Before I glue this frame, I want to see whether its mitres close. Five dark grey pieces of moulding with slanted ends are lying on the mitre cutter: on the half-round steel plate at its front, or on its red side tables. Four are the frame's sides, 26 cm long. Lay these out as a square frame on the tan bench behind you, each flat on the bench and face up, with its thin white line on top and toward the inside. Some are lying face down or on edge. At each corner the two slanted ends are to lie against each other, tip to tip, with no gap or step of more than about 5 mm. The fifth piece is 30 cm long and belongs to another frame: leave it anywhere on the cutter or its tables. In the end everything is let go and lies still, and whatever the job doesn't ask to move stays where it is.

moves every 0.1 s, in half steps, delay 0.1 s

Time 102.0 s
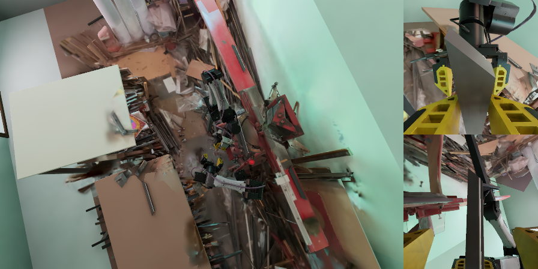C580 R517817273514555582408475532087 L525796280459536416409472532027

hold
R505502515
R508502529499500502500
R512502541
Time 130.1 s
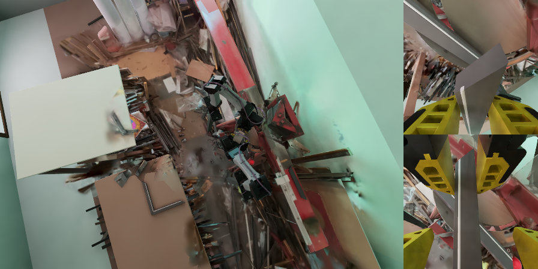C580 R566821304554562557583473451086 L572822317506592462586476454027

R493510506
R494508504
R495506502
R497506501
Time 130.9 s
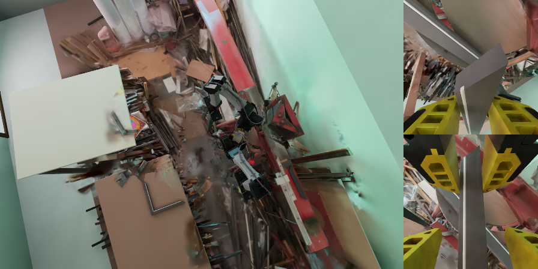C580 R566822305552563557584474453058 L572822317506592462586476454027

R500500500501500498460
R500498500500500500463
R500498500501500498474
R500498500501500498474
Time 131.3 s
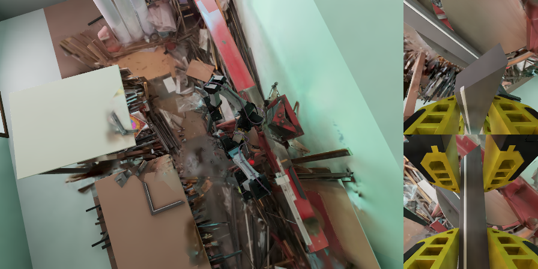C580 R566822305552564557584473453027 L572822317506592462586476454027

R500498500501500498474
hold
hold
R503498499
R503498499
R504498500
R504498500
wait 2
L499500502500500500540
L499500502500500500540
L499500502500500500540
L499500502500500500522
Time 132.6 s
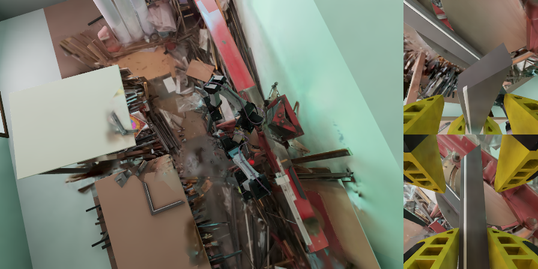C580 R566822304553563557584472453027 L572822317506592462586476454069

R500504500 L497492501500500500517
R500510500 L495484502500500500507
R500522500 L492466503
R497528501500498504490 L490446505
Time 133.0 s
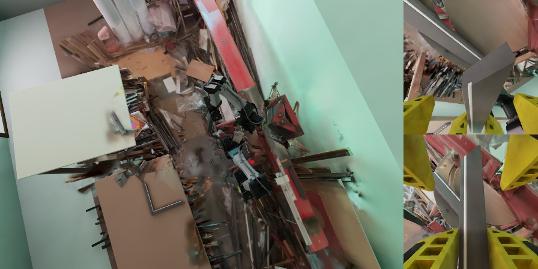C580 R566824304553563557584472453027 L572821317505593463586477454085

R480532503499490504490 L490432505497504492509
R463532503498482506490 L487430506495510490509
R435522503495470509490 L490442509493516485506
R408514501491458512490 L497452507490524481500
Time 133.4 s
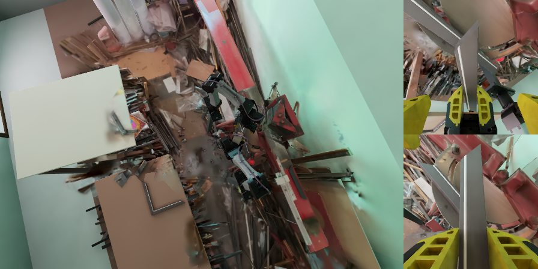C580 R566827303552563558585470456027 L571812317509591460584471454094

R416508502491464512490 L500470506491520484500
R412504496491462512490 L507470505491524479500
R407498492489460511490 L512470502488526474500
R410496494491462512490 L515472501488524474500
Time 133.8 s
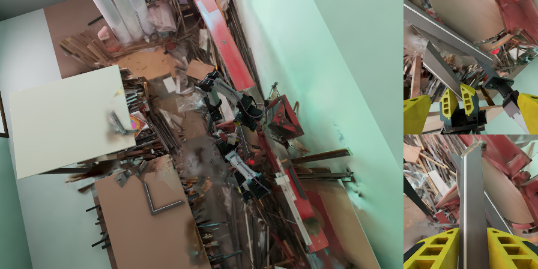C580 R554829302539567563592469476027 L571806319513588454575461447094

R403490491491460514490 L517470500488526470500
R397484489492458514490 L518472498489528466500
R404482489492462514490 L516478498490526470500
R400480481492458514490 L515478499491526467500
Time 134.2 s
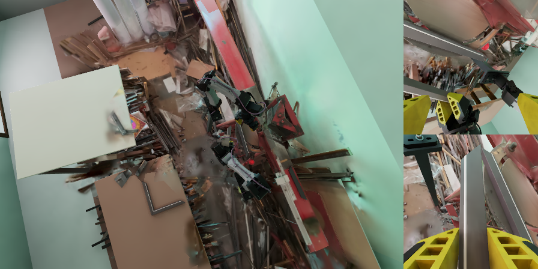C580 R542830299526570566595469495027 L573801320520583448563448442094

R400480477491458514490 L517476500492528465500
R408480478492460514490 L515480501493524467500
R403476474492458514490 L517476500492524465500
R400474470491456514490 L517476500493526463500
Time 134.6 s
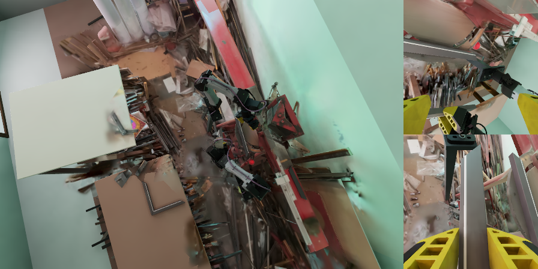C580 R533830295515573566594469512027 L574798321525579444551440438094

R406472473492460514490 L515478499494524466500
R399472474492458516490 L515474499495524462500
R396478475491458514490 L515472499496524460500
R398480476489460513490 L515474501495522462500
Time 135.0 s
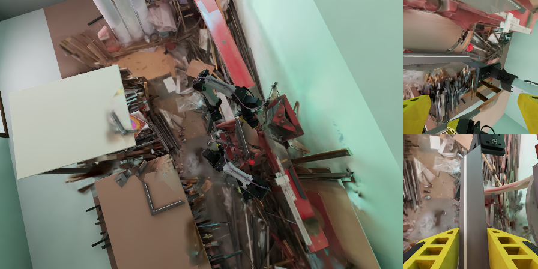C580 R521828291501576565590472532027 L576794322531573439533431435094

R388486479489458513490 L516472502495522462500
R388494481488458510490 L515472501498522461500
R386496480488458510490 L515472499498522461500
R380494478489456511490 L515472501499522459500
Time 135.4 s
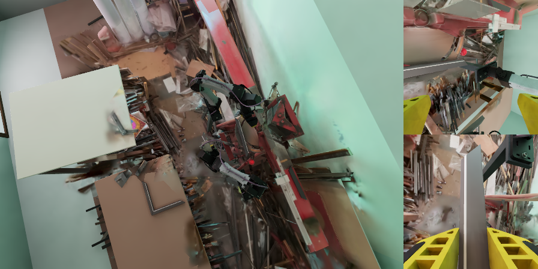C580 R508828288490579560583473549027 L577790323537567435517427434094

R376490476489454513490 L515470501499520457500
R379490475491454514490 L515470501501520458500
R376490472490454515490 L513470501500518460500
R375492467490454515490 L513474501502518462500
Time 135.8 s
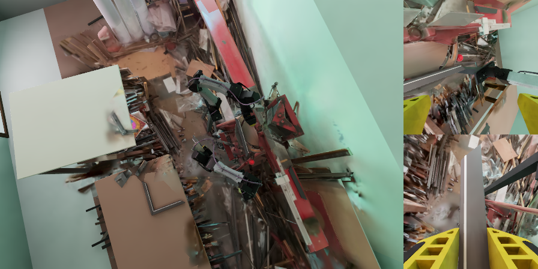C580 R495829286479582554572476565027 L577786324542561433500426433094

R379492464490454515490 L513478501500516466500
R378492462492454516490 L511480498501514470500
R379492458492452516490 L511482498499512474500
R382492457492454516490 L510484495500510478500
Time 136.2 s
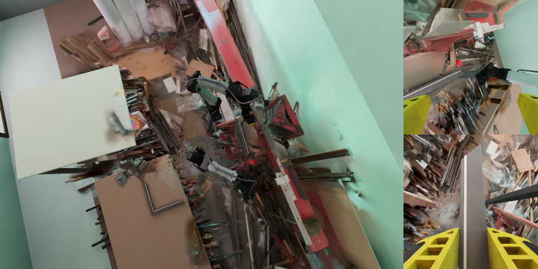C580 R481831282469583546559479578027 L577784325545557431488427432094

R379494452492452516490 L510488495498508482500
R381494448492452516490 L510492495499506487500
R383496449491454518490 L510494495498504489500
R384500445488454519490 L510494495497504490500
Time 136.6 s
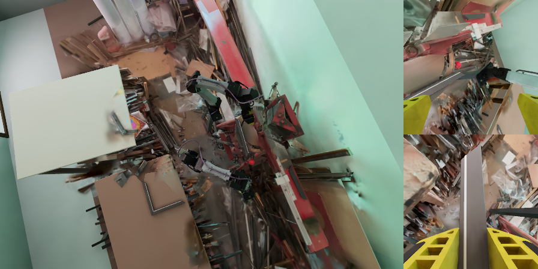C580 R468833277460584537543482588027 L577783325546556431485428432094

R385502443487452518490 L510494495497504490500
R387502442487454518490 L510494497497502490500
R389504438486452520490 L507494498498502493500
R391506433485452522490 L503496499
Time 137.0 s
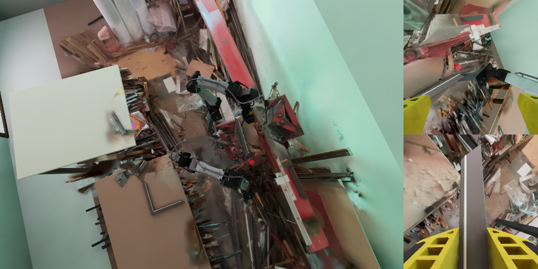C580 R457837273453584527529485595027 L579783325547554430482428433094

R395508432485452522490 L503496499
R395510428485452522490
R394510425484450524490
R400506425484452524490
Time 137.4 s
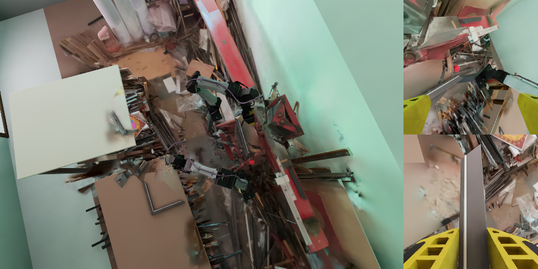C580 R444842265446583512509491599027 L579783325547552429480428433094

R404508421484450524490
R407508418484450524490
R415506420486452525490
R416512417486454525490
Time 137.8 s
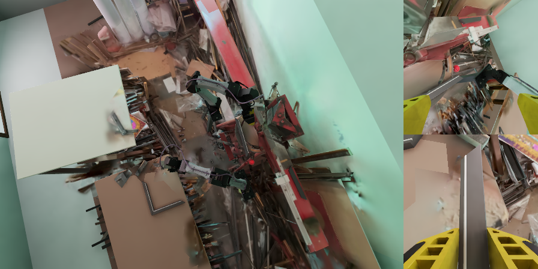C580 R435847258441581500494495600027 L579783325547552429480428433094

R418518417484454524490
R427512427485462522490
R429522432486466520490
R436524437487472518490
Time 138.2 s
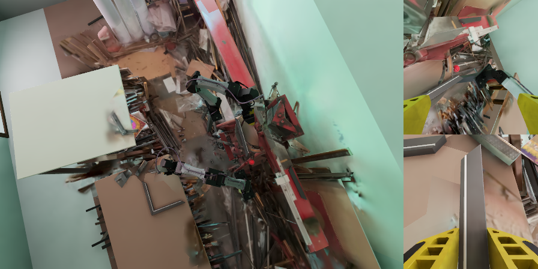C580 R426854250439578487477498597027 L579783325547552429480428433094

R438520444488476519490
R445520447489480517490
R454514452490484515490
R454508459490486515490
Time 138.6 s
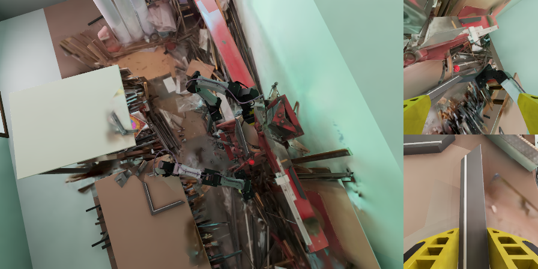C580 R421862246438577484473498596027 L579783325547552429480428433094

R457502462491488514490
R462496464491488514490
R467496464489490513490
R471496463489490511490
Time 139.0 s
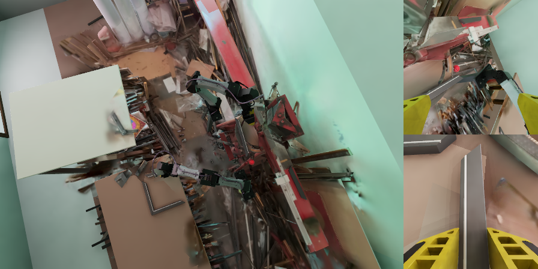C580 R418864245437576483472498596027 L579783325547553429480428433094

R469500463489490511490
R469500463489490511490
R474502462489490511490
R478504464490490509490
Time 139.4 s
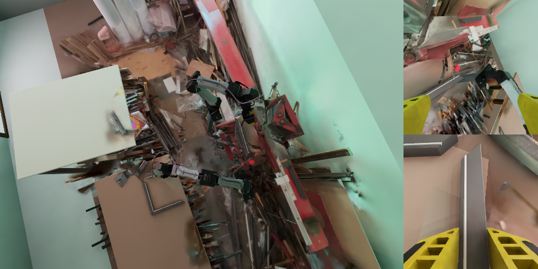C580 R416865244436575483471497596027 L579783325547553429480428433094

R481502465489492506490
R482502468489492506490
R486500469489492506490
R486500469489492506490
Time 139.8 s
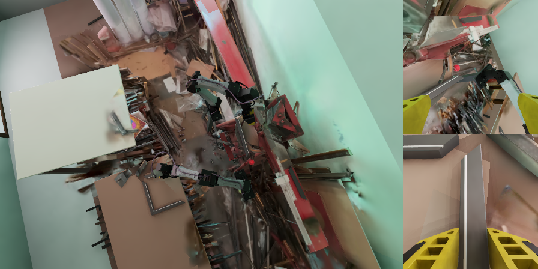C580 R416865244435574483470497595027 L579783325547553429481428433094

R486500469489492506490
R486500469490492505490
R488500470490492505490
R492498476490494503490
R497496486493496502490
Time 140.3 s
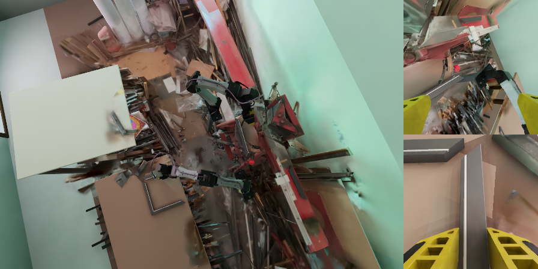C580 R414866240435573479468499595027 L579783325547553429481428433094

R497496497
R499494504
R498494506
R500496506
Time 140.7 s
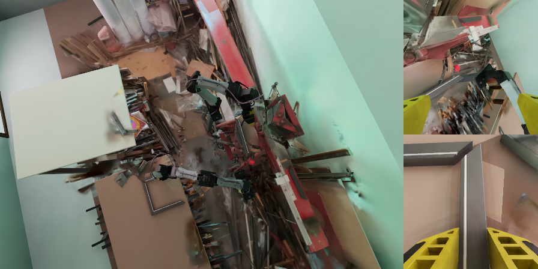C580 R414866239435572476467501594027 L579783325547553429481428433094

R500496506
R500496506
R500496506
R500496506
R500498504
R500496504
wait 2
R500496496
R497496490
R496494488
R497494486500500500490
R497496486
R496496483
R496498483
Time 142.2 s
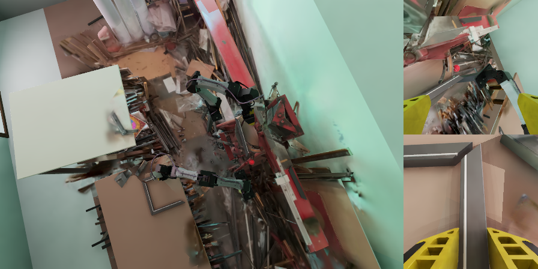C580 R414866239435572476467502594027 L579783325547553429481428433094

R497502486
R498504489
R497506490
R497506492
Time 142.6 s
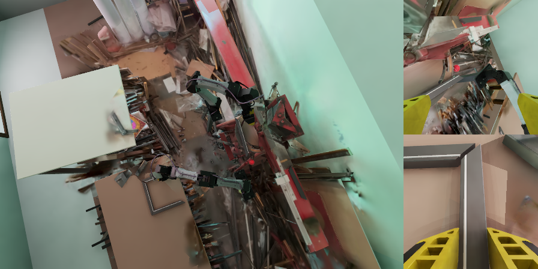C580 R414866238435572476467502594027 L579783325547553429481428433094

R497506492
R497506492
R497506492
R498506493
R498506493
R498506493
R499506497
R500506500
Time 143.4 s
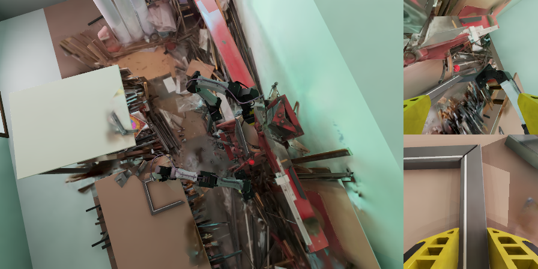C580 R413866237435572476467501594027 L579783325547553429481428433094

R499504502
hold
hold
hold
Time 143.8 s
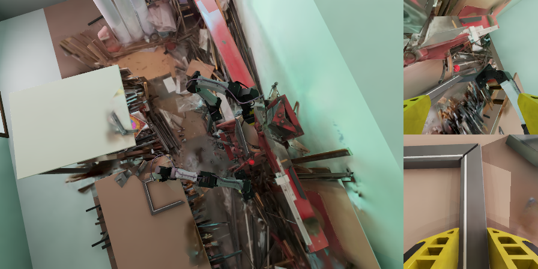C580 R413866237434572476467501594027 L579783325547553429481428433094

R500498504
R500496504
R500488511
R501482515
R503474525
R509468531
R517468534
R518462537
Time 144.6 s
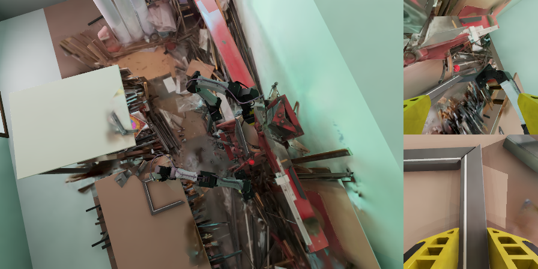C580 R413865238435572477467501595027 L579783325547553429481428433094

R515464527502496501490
R512466513501494503490
R507470498501494503490
R507474492501494503490
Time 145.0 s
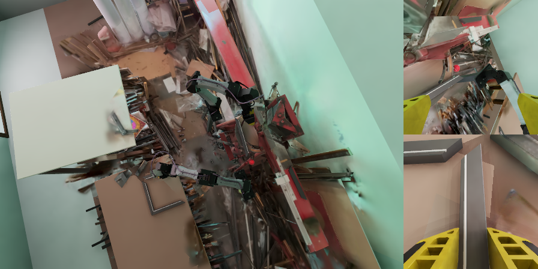C580 R414866242435573478469501595027 L579783325547553429481428433094

R506478490
R506478490
R505482487
R505484482
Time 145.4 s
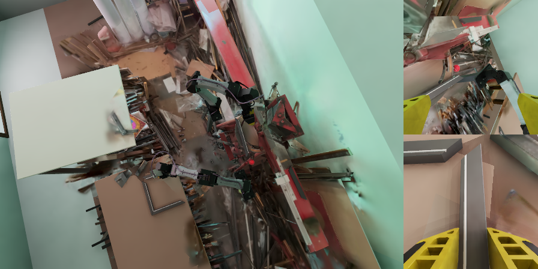C580 R414866242434572478469501595027 L579783325547553429481428433094

R505486481
R505488482
R507486488
R507486492
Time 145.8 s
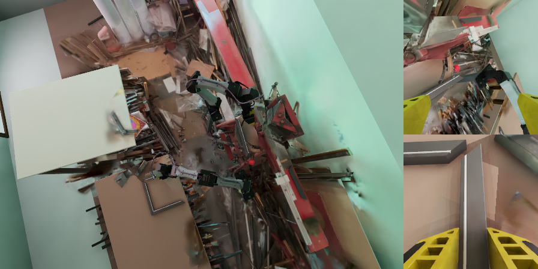C580 R414866241434572477468500595027 L579783325547553429481428433094

R507486494
R508486495
R508486495
R508486495
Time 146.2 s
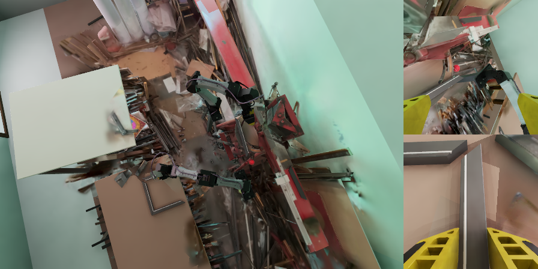C580 R414866241434571477468500595027 L579783325547553429481428433094

R508484495
R506486496
R502486494
R499488497
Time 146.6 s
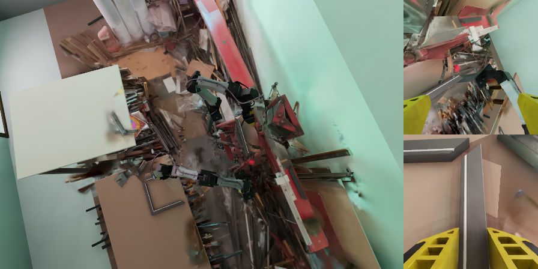C580 R415866240435572477467501595027 L579783325547553429481428433094

R496490499
R496490500
R496490500
R494490500
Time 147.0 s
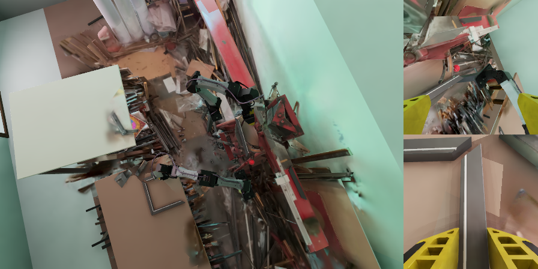C580 R415866240436573477467501594027 L579783325547553429481428433094

R494492500
R496494500
R496494500
R496494500
R496494500
R496494500
R496496500
R496496500
R496496500
R497496501
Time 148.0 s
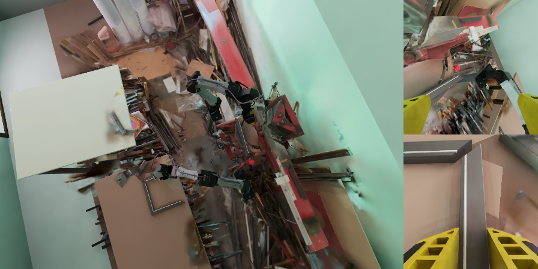C580 R415865240435572477467500594027 L579783325547553429481428433094

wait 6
R497500497
R495502492
R491502484
R488502481
R489504485
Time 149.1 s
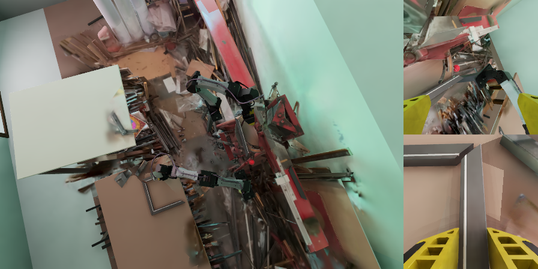C580 R414864238434571476465500594027 L579783325547553429481428433094

R492508488
R496516494
R499522497500504496490
R498524499500504494490
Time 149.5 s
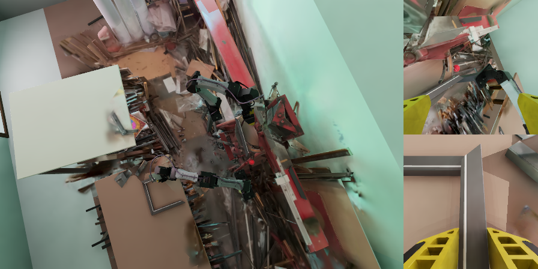C580 R412862236433570475464499593027 L579783325547553429481428433094

R500530500500506494490
R502534501500506494490
R507544503499506491490
R509548504501506492490
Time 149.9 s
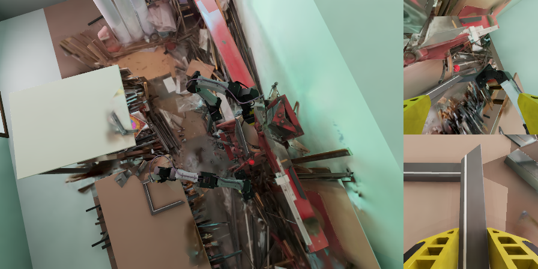C580 R411860235432569475464499593027 L579783325547553429481428433094

R509550505501506492490
R509552505501506492490
R511552504500504489490
R511554504500504489490
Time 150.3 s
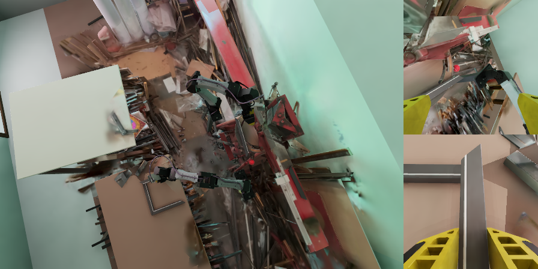C580 R411860235432569475464498593027 L579783325547553429481428433094

R511554504500504489490
R511554504500504489490
R511552504500504489490
R511548504499504491490
R507532503500504494490
